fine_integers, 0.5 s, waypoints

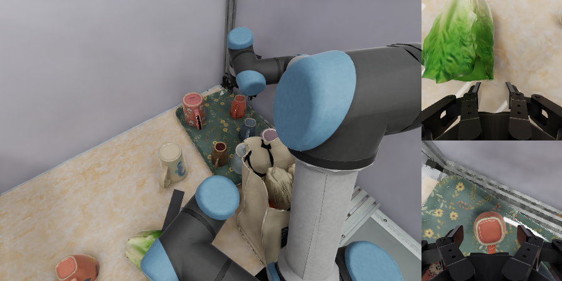R 640 -510 117, 11 -23 -97, -91 -42 0, 75. L 316 -51 103, 17 17 -97, 68 -73 -1, 34. Camera 150 1 757, 48 -35 -81, -60 -80 0
63985,-50995,11697,25172,-16041,3266,7503,31627,-5102,10333,-28117,-11039,-3377,3399

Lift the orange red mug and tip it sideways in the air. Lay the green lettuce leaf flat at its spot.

63998,-50690,9757,25624,-15395,3348,7500,32104,-4616,8279,-28025,-10837,-3641,3399
